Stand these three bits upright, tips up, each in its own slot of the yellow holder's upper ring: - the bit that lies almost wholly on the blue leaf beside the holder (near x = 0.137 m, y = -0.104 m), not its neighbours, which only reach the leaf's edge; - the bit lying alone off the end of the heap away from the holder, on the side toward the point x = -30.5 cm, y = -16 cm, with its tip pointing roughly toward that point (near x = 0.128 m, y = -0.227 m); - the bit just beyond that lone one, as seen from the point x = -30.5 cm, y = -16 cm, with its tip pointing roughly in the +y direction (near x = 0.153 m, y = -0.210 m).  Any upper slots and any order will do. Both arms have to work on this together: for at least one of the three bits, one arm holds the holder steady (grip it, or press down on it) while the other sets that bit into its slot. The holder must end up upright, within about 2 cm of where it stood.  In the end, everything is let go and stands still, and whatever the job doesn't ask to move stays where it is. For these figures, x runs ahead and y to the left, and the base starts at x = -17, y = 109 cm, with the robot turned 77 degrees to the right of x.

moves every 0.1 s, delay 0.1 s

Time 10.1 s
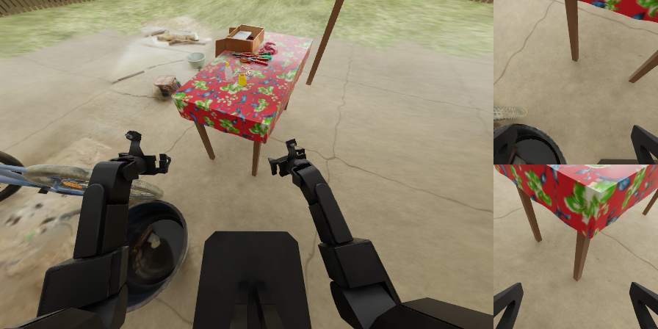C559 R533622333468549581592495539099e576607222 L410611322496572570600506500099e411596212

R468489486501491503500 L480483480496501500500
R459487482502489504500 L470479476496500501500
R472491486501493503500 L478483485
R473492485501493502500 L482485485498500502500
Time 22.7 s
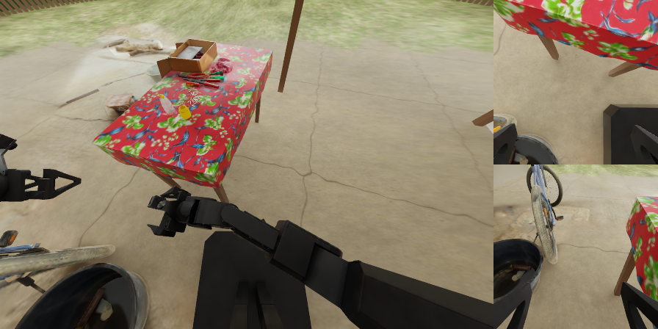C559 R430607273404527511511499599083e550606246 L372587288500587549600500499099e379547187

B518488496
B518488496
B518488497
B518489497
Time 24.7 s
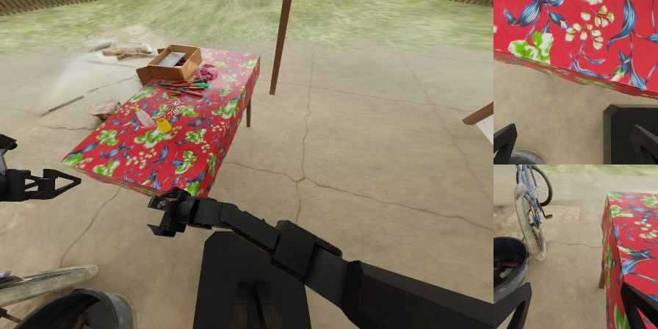C559 R430607273404527511511499599083e550606246 L372587288500587549600500499099e379547186

B517489496
B517489496
B517489496
B518489497
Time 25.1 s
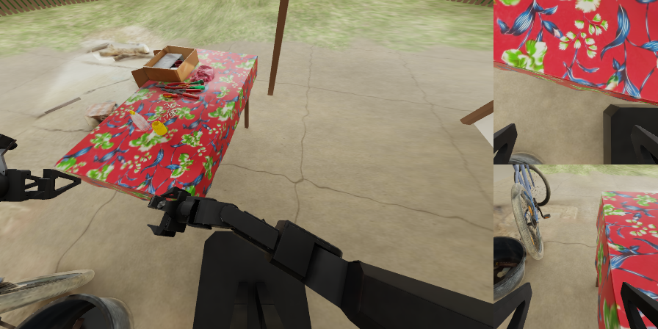C559 R430607273404527511511499599083e550606247 L372587288500587549600500499099e379547186

B518488497
B518488496
B518488496
B518489496
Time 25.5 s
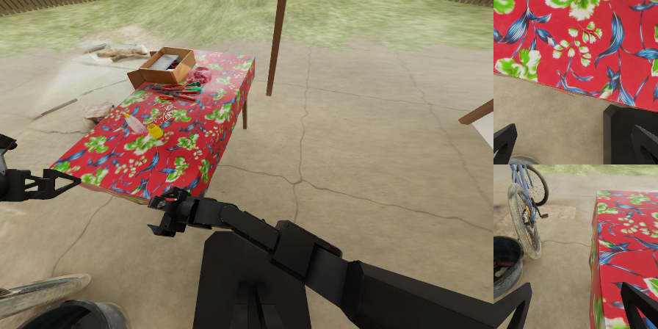C559 R430607273404527511511499599083e550606246 L372587288500587549600500499099e379547186

B518489496
B518489497
B518489497
B518489496
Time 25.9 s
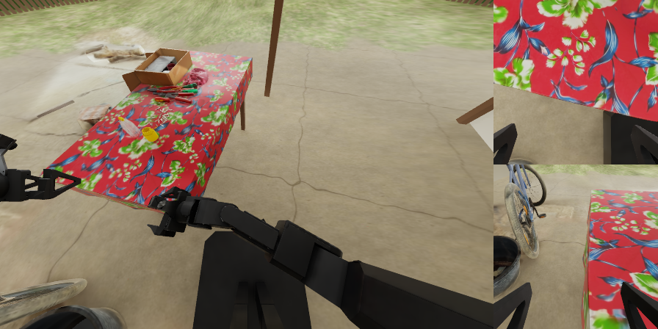C559 R430607273404527511511499599083e550606246 L372587288500587549600500499099e379547187

B518489496
B517489496
B517489496
B517489497
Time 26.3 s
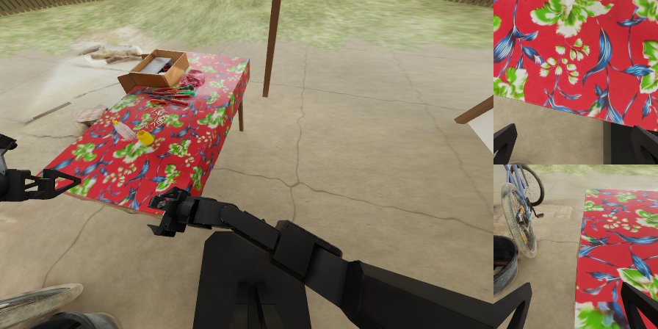C559 R430607273404527511511499599083e550606247 L372587288500587549600500499099e379547186

B518489497
B518489497
B518489496
B518488496
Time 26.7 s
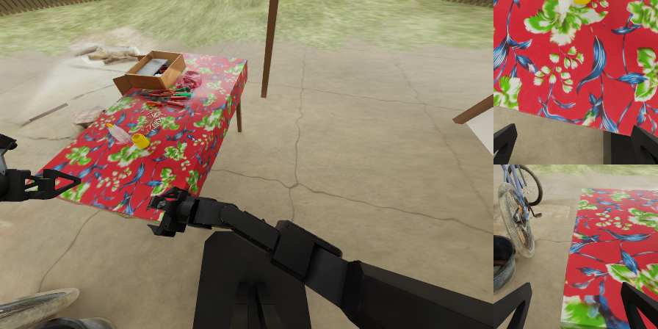C559 R430607273404527511511499599083e550606246 L372587288500587549600500499099e379547186

B518488496
B518488496
B519491498
B519494499
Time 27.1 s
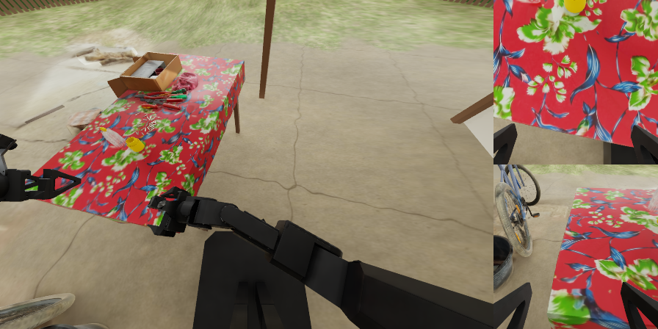C559 R430607273404527511511499599083e550606247 L372587288500587549600500499099e378547186

B520497499
B520498500
B521499500
B521499500
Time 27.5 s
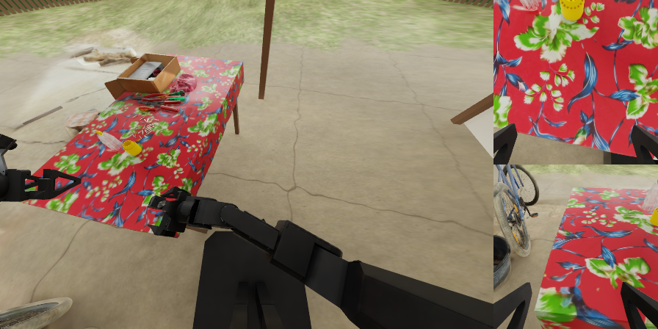C559 R430607273404527511511499599083e550606246 L372587288500587549600500499099e379547187

B521499500
B521499500
B521499500
B521499500
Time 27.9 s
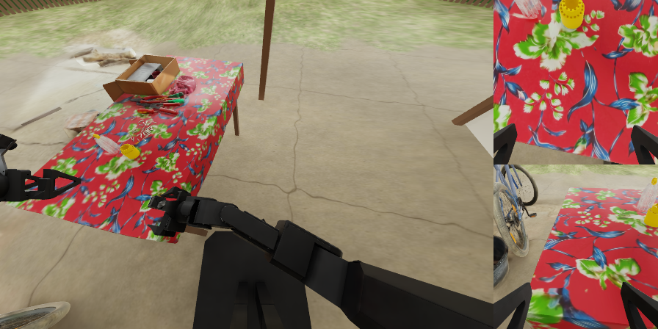C559 R430607273404527511511499599083e550606246 L372587288500587549600500499099e379547186

B520499500
B520499500
B520499500
B521498500
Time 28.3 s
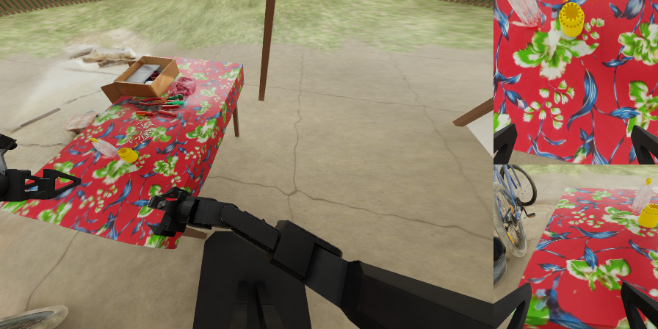C559 R430607273404527511511499599083e550606247 L372587288500587549600500499099e379547187

B521498500
B521498500
B521499500
B521499500
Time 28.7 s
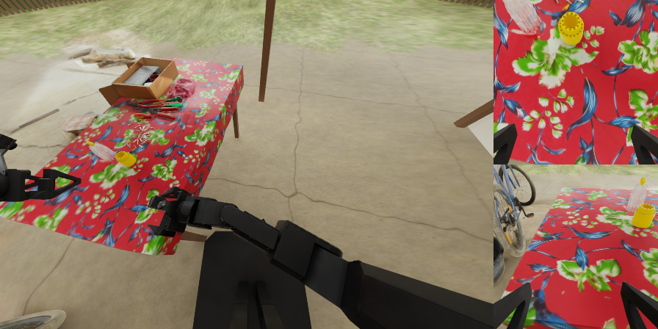C559 R430607273404527511511499599083e550606246 L372587288500587549600500499099e379547186

B521499500
B521499500
B521499500
B520499500
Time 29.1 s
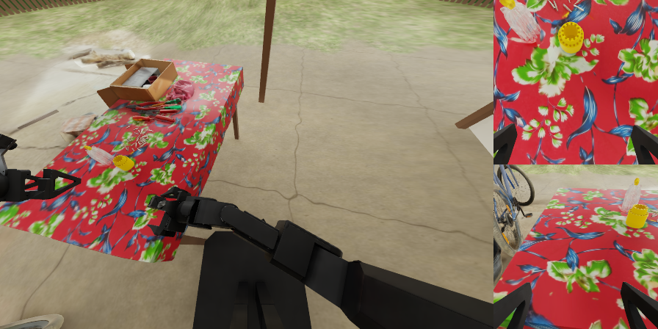C559 R430607273404527511511499599083e550606246 L372587288500587549600500499099e379547186

B520499500
B520499500
B521499500
B521499500
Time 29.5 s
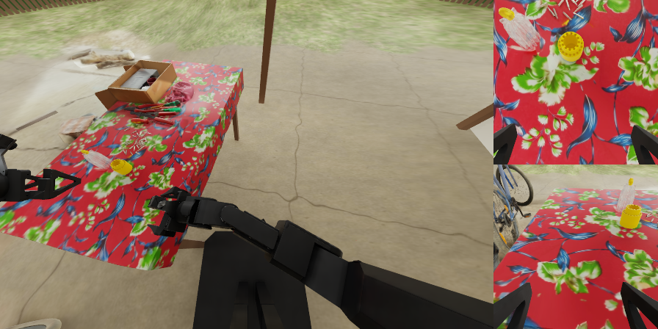C559 R430607273404527511511499599083e550606246 L372587288500587549600500499099e379547187

B521499500
B521499500
B521498500
B521498500
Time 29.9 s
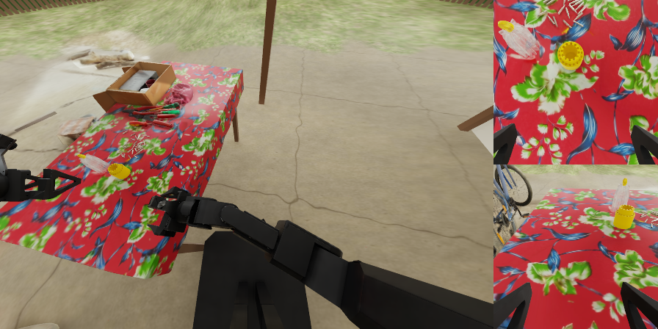C559 R430607273404527511511499599083e550606246 L372587288500587549600500499099e379547186

B521498500
B521499500
B520499500
B520499500
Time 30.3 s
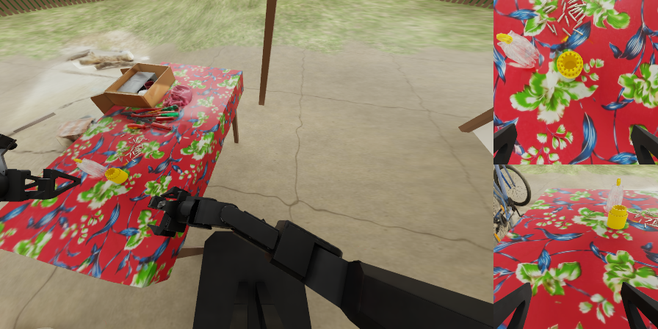C559 R430607273404527511511499599083e550606246 L372587288500587549600500499099e379547186

B520499500
B521499500
B521499500
B521499500
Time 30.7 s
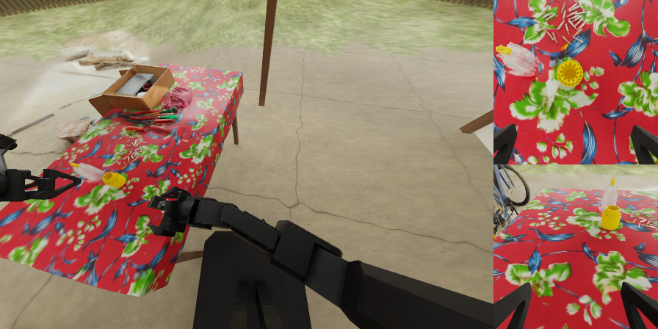C559 R430607273404527511511499599083e550606246 L372587288500587549600500499099e379547186

B521499500
B521499500
B521499500
B521499500
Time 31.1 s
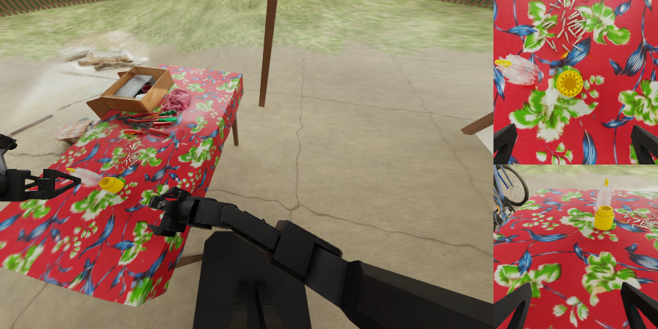C559 R430607273404527511511499599083e550606246 L372587288500587549600500499099e379547186

B521499500
B521499500
B521498500
B520498500
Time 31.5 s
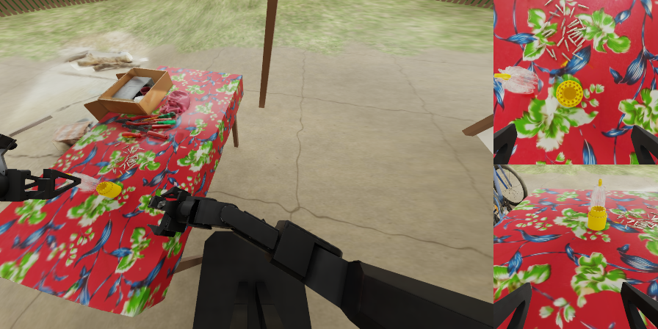C559 R430607273404527511511499599083e550606246 L372587288500587549600500499099e379547186

B520498500
B520499500
B516499500
B511499500
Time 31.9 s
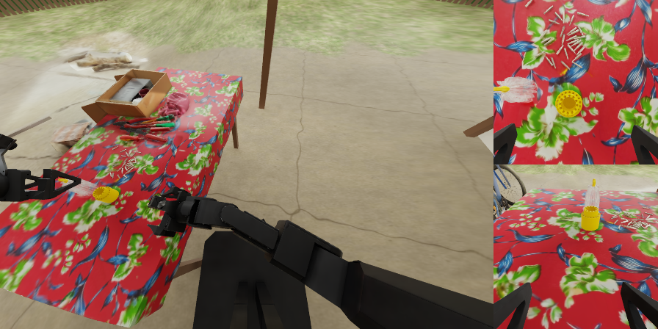C559 R430607273404527511511499599083e550606246 L372587288500587549600500499099e379547186

B506499500
hold
hold
hold
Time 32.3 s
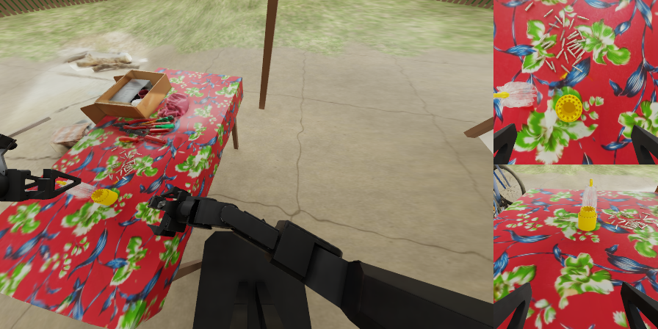C559 R430607273404527511511499599083e550606246 L372587288500587549600500499099e379547187

L500500501497499500480
L500501501494497500480
L502502503492498499471
L504502504492499499482
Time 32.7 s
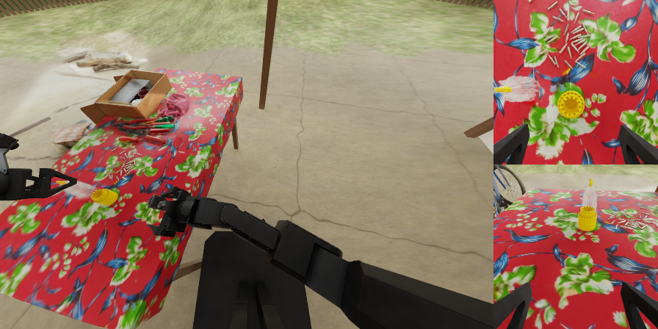C559 R430607273404527511511499599083e550606246 L372589288499591542600499504069e377544189

L502501505492499500471e487478516
L502500505493499500481e487475517
L500503502491499501472
L501508499490497499482
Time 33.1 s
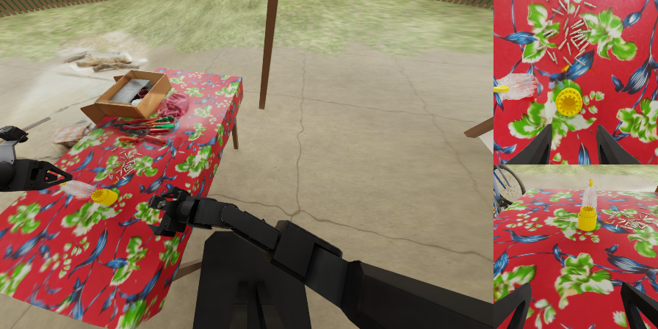C559 R430607273404527511511499599083e550606246 L372588291498594534600500506029e372537197

L500511505488491498482
L498511513488486498492e484465543
L498512524487481498495e483449565
L501514525487483498500
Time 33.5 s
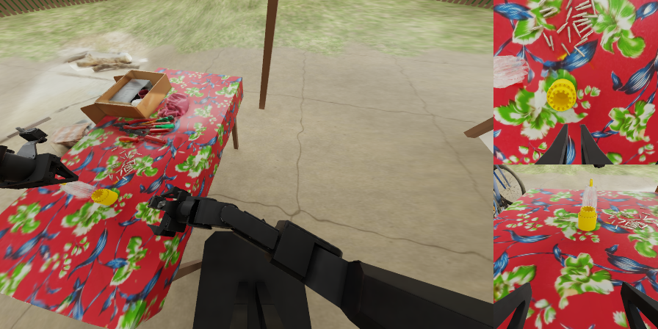C559 R430607273404527511511499599083e550606246 L375594294501599516596495529011e368528210

L492508517490487501500
L483513512490478504500e502537523
L494527521493467497500e506579520
L512544527497466490500e511579531
